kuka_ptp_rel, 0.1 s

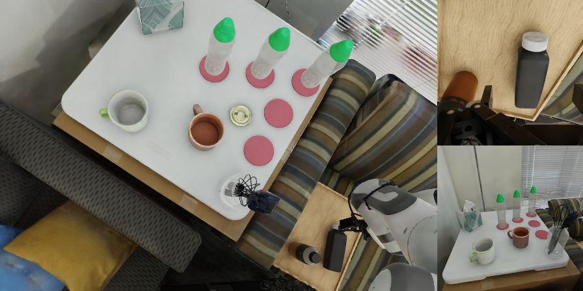R joints -15 62 -24 -109 33 146 130, 343 -349 -90, -26 9 -96, -22 -98 -4, 88. Camera 456 216 852, 17 -15 -97, -2 -99 14

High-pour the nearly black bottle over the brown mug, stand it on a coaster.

PTP_REL {A1 -0.07, A2 0.65, A3 -0.06, A4 0.49, A5 -0.01, A6 -0.08, A7 0.36}
GRIP(87.8)
